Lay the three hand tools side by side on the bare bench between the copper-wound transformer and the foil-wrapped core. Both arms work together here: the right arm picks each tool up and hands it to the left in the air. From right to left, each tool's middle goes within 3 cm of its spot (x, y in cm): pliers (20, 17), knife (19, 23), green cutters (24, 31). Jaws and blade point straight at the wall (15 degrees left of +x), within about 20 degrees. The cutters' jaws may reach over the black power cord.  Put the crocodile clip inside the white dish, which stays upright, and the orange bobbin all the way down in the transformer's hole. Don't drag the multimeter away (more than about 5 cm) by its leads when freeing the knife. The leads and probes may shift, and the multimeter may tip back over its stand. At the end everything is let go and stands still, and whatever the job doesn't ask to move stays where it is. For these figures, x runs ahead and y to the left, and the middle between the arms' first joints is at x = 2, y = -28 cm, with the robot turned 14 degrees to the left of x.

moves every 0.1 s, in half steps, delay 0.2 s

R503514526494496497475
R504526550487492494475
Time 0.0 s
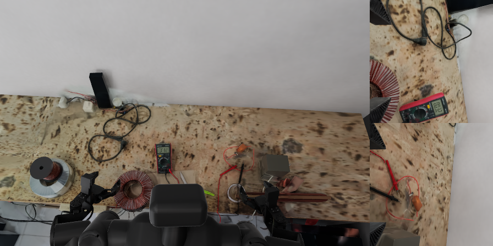C562 R576777319482558579598503521107e568735191 L413778327527560576595498468108e416740198

R505534590483484490479e652564622
R508544614478478487490e668560671
R512546628476474483500
R508546630476476485500
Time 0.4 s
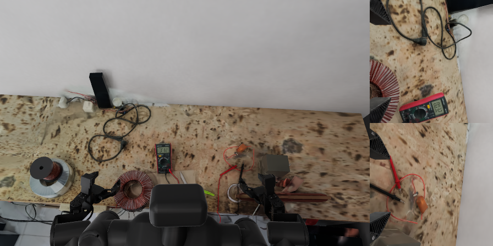C562 R578787335478572566595500531084e588742213 L413778327527560576595498468108e416740198

R509546624472476481500
R510548618465476478500
R511542607463476474500
R508540598458476471500e515416720
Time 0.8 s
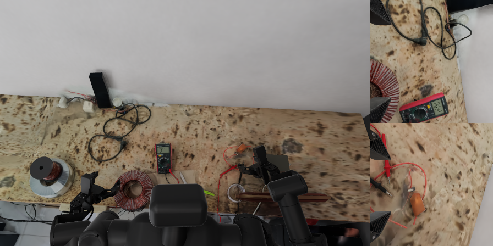C562 R579799357479587544589498546084e606741252 L413778327527560576595498468108e416740198

R510536585453474465500e484408718
R518534578449472460500e452402719
R525526570446472456500e427398710
R530518563446472452500e400396702
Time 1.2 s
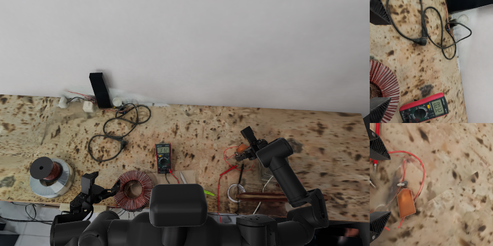C562 R577807366484596522582500557084e606732281 L413778327527560576595498468108e416740198

R537504554456478455500e401408663
R542492549467482460500e409422626
R537482538485490474500e442450572
R519484522499498488500
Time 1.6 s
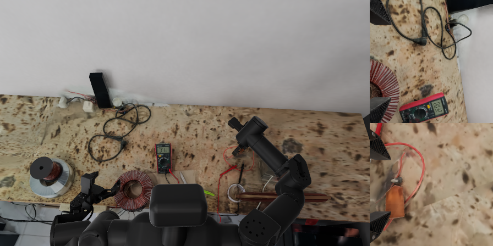C562 R578812372503600493573503568084e595722304 L413778327527560576595498468108e416740198

R506496503
hold
hold
hold
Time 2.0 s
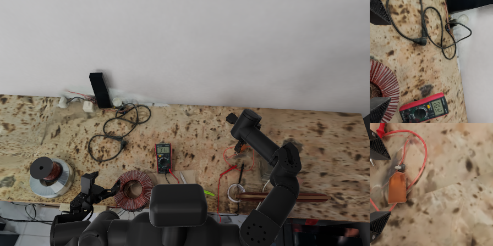C562 R580810375508599493572499569084e590718310 L413778327527560576595498468108e416740198

R504514500500498502500
R510528499498494502500
R512542497
R507544495
R500542496
R500536498
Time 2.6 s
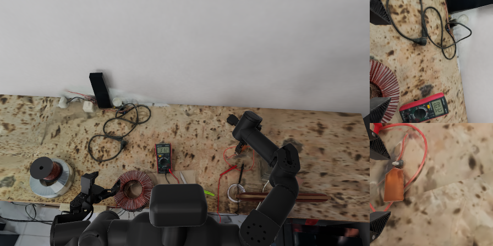C562 R582816375507599493571500571084e589720310 L413778327527560576595498468108e416740198

R500522498500500500460
R498508498500500500460
R498502500500500500460
R502504500500498498460
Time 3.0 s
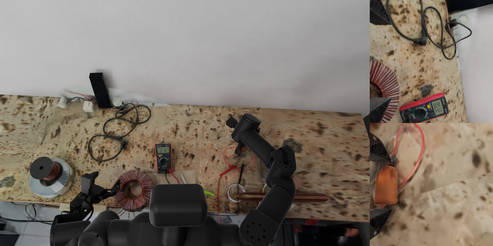C562 R581820375507599492571501570063e587722310 L413778327527560576595498468108e416740198

R502504498500498500460
R502504498500500500460
R502504498
R502504498
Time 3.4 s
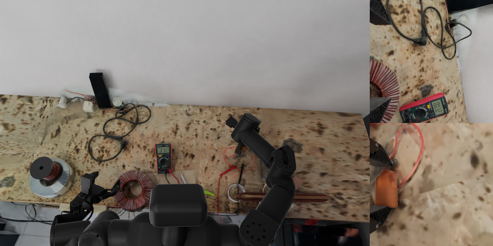C562 R581820375507599493571501571063e587721310 L413778327527560576595498468108e414742200

R502504498
R502504498
R496480499 L519494520495506493500
R490454501 L537488540490512485500
R476424505502496504490 L562472575489522477500
R470408506505492507490 L576466593486526469500e394582688
R461404495510482519490 L591460598484526470500e419568713
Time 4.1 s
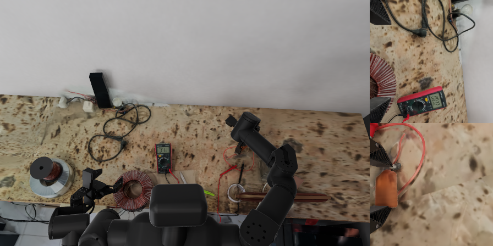C562 R579813375506599492570501571063e591718309 L421778332540562568591485461108e406749214

R452406484516472530490 L594462591482526472500
R448410474519466536490 L612460575483526474500
R444412473519464538490 L616466560483522480500
R434420468524466535490 L629474537478520483460e476476634
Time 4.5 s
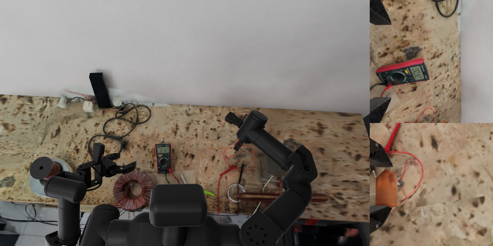C562 R568793371485599502553506585063e604710298 L444771349565559548576459449108e392757253

R427430461530468533490 L638476525478520485460e478466620
R410446455538472528490 L638482509479518491460
R401458452543476523490 L634490496479516496462
R388474445545478519490 L633488488481516496478e503466588
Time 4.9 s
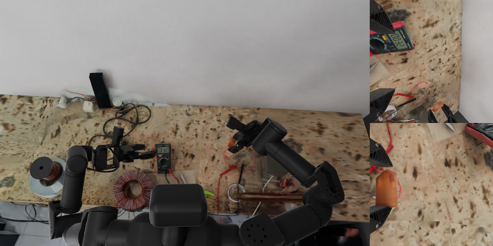C562 R551780365462590520533493594063e615707282 L471767353575558532565445448067e388752275

R388484443546482514490 L633488486484514498488e519474586
R392490443544484515490 L627492484484514500500
R396492444540484513490 L629488482484514498500
R426498455527488509490 L598490490488510497500
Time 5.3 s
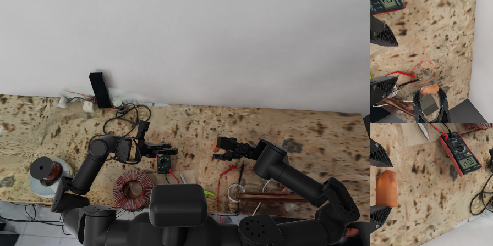C562 R531775358450576542525466591063e619706272 L494765351578559519560438449051e391749289

R445500462517492508490 L571492491492508499500
R476502483508496503490 L532496498
R488504487 L512496499
R498500496
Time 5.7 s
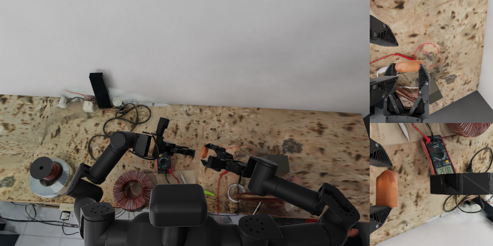C562 R520775352444566550522454586063e620707268 L509763349580560511556434450051e400749299

hold
hold
hold
hold
hold
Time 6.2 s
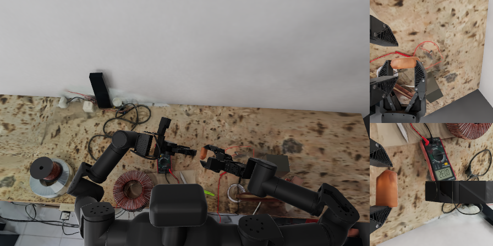C562 R520775352444566550522454586063e620707268 L509763349579560511556434450051e401749300

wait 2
L518516502
L537530504
L552538500500502496500
L555540501
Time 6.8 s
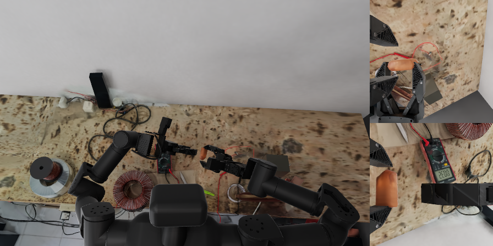C562 R520775352444567550522454586063e620707268 L512766350579560511557435450051e404751300

L546536500
L540528501
L522516501498500500460
L510504497498500500460
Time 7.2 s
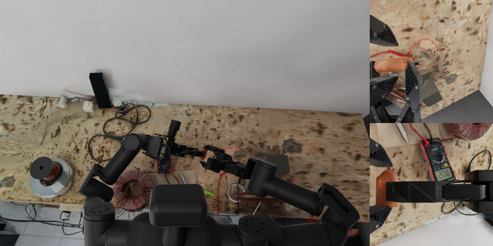C562 R520775352444567550522454586063e620707268 L521773351580559511556434450047e411754300

L502498500500500500460
L497506504502498502474
L497506504502498502474
L497506504500500502474
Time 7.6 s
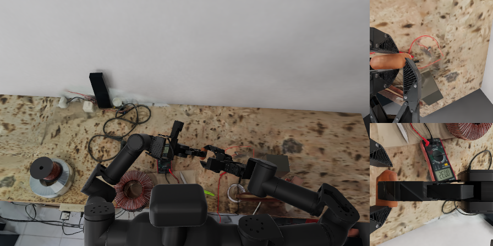C562 R520775352444567550522454586063e620707268 L523772350581558510555433450027e412755300

R498498500500500502522 L497506504
R498498500500500500522 L497506504
R511484489500500500520 L474490499
R526472481500502500509 L455468491
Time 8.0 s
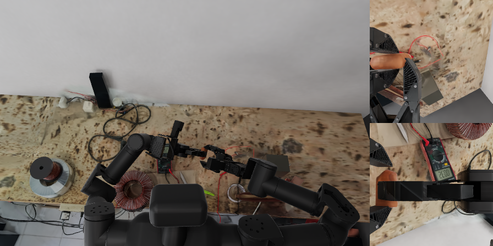C562 R520774351444566549522454586078e621705266 L521773351580559510556433450027e410754300

R554478481494506497500 L421474479495496511490
R573492485485510496500 L399490464491492523490
R582530512477516493500 L387508451486490532490
R581564536473520491500 L384520442482490536490
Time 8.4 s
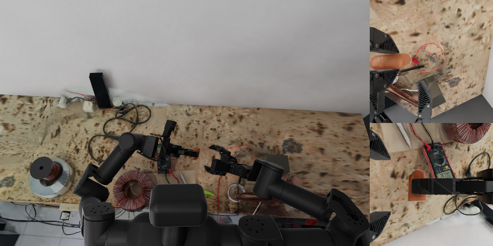C562 R528771347446570547524459588084e622702263 L507769347574566510563436455027e401750298

R576580545469520492460 L386526439482490536490
R574582543469520492460 L386526443484490536490
R576582543469520492460 L390530445486490536490
R574582541469520490472 L393534447488490536490e430428468
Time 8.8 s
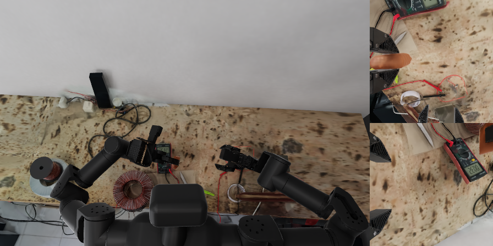C562 R545788355457583535535480591052e620705268 L480775335551586506583453470027e383738291

R574576541468520484484 L397538446490490533490e434424468
R569572540469520480492e464556569 L397538452492490533490
R563562541471518473500e453554578 L403540451492490531490
R558560533470516469500 L405544451494490531490
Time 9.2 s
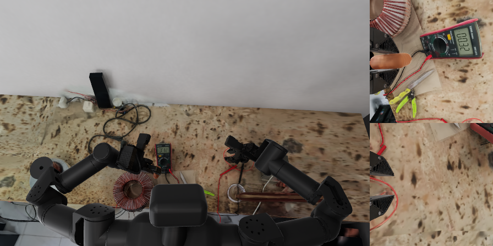C562 R561803362473594519546495589031e614713281 L459783326528596503594473480027e372727284

R548546530474510467500 L404546453496492531490e468446466
R544536529478508468500 L406544453494492531490e472448469
R531524522485506476500 L425534463495494525490
R524518515490506483500 L448526472496496519490
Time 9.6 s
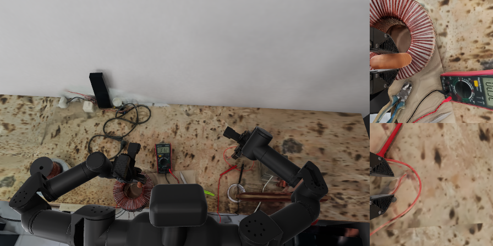C562 R570812367494600503552500586031e605719295 L439792317506600501599494487027e366719278

R515508508495504491500 L476514483497498508490
R508502503 L495504491
R506500501
R504500500 L504498498
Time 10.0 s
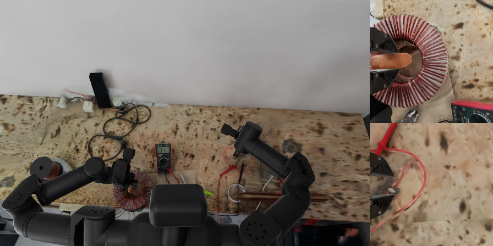C562 R572814368499600500553500585031e600719301 L434794315500600500599500489027e364716276

R504500500 L504498498
R504500501 L504498498
hold
hold
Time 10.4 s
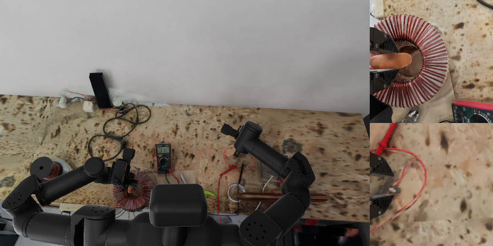C562 R572814368500600500554500584031e600719301 L434794315500600500599500488027e364715275

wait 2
R502506500
R502510500500504500500
R500514500
R500514500500506500500
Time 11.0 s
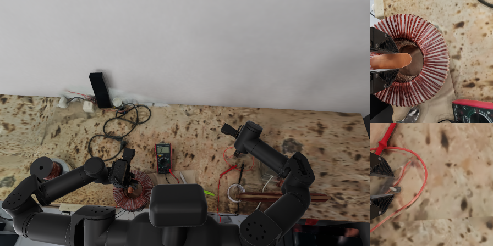C562 R573814369500600500554500584031e600719301 L434794314500600500599500488027e364715275

R500514500
R500512500500504500500
R500514500498506500500
R500514500498506500500
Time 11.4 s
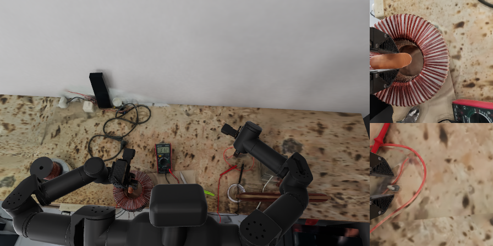C562 R573817369501600501557499582031e598721301 L434794314500600500599500488027e364715275

R500514500500504500500
R500514498
R500514496
R500514498
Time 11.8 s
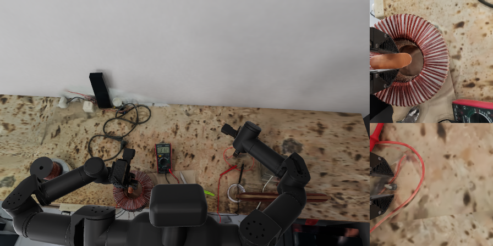C562 R573819369501600500559499581031e597722302 L434794314500600500599500488027e364715275

R498510498
R498510498
R498512498
R500512498
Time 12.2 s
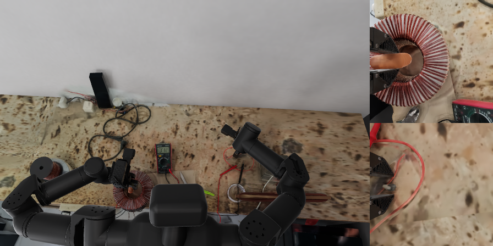C562 R573821369501600500559499580031e597723302 L434794314500600500599500488027e364715275

R500500500
R500500500
R500500498
hold
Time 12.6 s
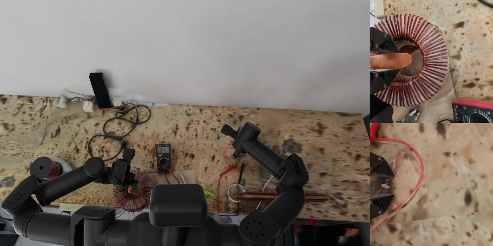C562 R573821369501600500559500580031e597723302 L434794314500600500599500488027e364715275

hold
R500500500500500500484 L500510502
R498500500500500500484 L498518502
R498500500500500500480 L498528500
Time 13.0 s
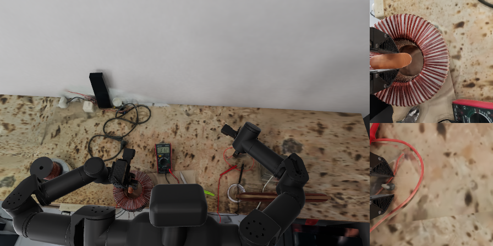C562 R573821370501600500559499580023e597723302 L435795315501600500599499488027e365716275

R498500498500500500487 L498534498
R498480498500500502493 L500536498
R498458498502498504500 L500536498
R501436490509496505500 L500536498
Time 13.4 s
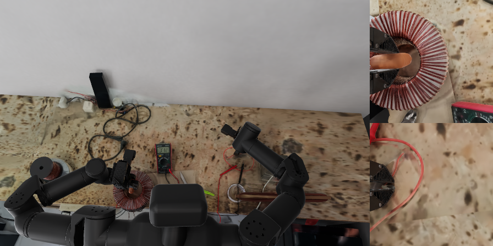C562 R573820369500600500559500581012e598722301 L434800315500600500599500488027e365718275

R499428474511494509500 L500538496
R492450436518492514490 L500538496
R486474403524490517490 L500536496e505506505
R483494377520490516490 L500536498e505506507
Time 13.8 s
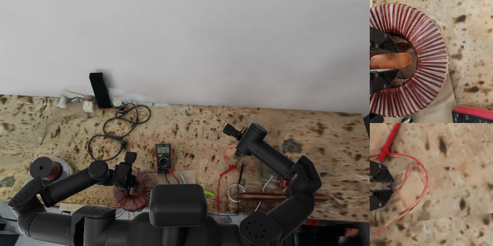C562 R571808364493599509556497583012e607717290 L434807315501600500599499488027e366721276

R485496375516490514490 L498534502
R484500373505488509490 L498528502
R488504372499490506490 L498522500
R481506381495490505490 L500512498500498502514
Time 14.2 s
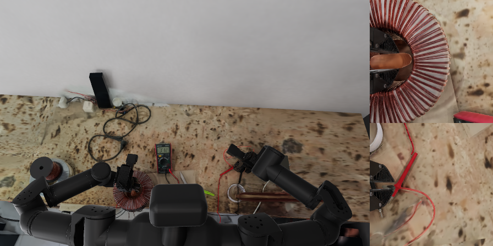C562 R566806337481596519549493587012e620709267 L434814315501600500599499488027e367723277

R488508383488490501490 L500506498500498502506
R487504413490490501490
R492502438494494501490
R496502470
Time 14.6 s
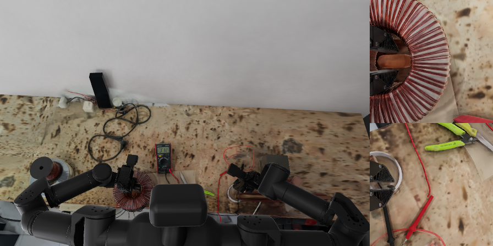C562 R563807318478597512544499590012e622701259 L434814315500600500599500489031e367723277

R501502490
hold
hold
R500518502
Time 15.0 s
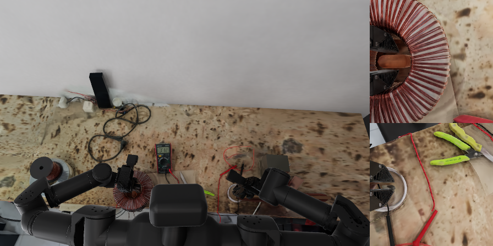C562 R563807314478597511543500590012e623700257 L434814315500600500599500489031e367723277

R499538504500498498490
R496546502
R498544502
R502526502498500498514
R502510500498500498508
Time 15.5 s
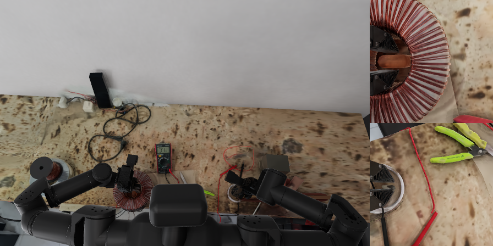C562 R562815316478597511542499591012e622704259 L434814315500600500599500489031e367723277

R504502500500500500506
R504500503
R504500501
hold
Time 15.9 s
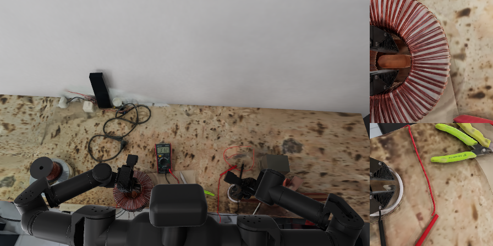C562 R562816315478597510542500591019e622705260 L434814315500600500599500489031e367723277

hold
R502476502 L500488500
R502450502 L500474500
R477430509500506502500 L498456502
R449424512499510504500 L499448504
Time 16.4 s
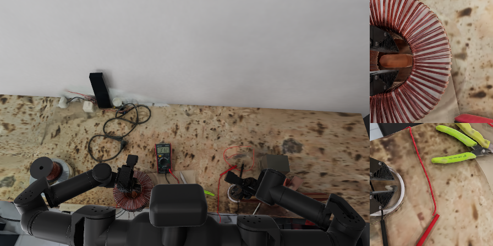C562 R563812315478597509542501591019e622705260 L434812314500600499599500489031e367722276

R406448524499514510539 L499442506
R381476531497520512539 L499440506
R372494528496522513531 L499440506
R374498527495524509513 L499442506
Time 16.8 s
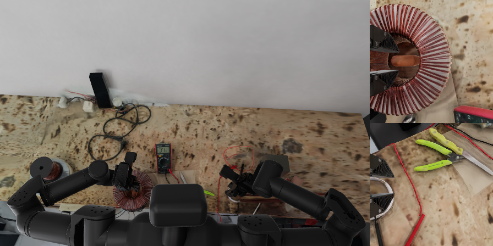C562 R544803316475596508555508583050e617713270 L434799314500600499599500489031e365717276

R382506523492528501500e426604586 L499444504
R384510520489530495500e414590585 L499444504
R389520514486536486500e402574591 L499456506
R395526511485538478500 L499470506
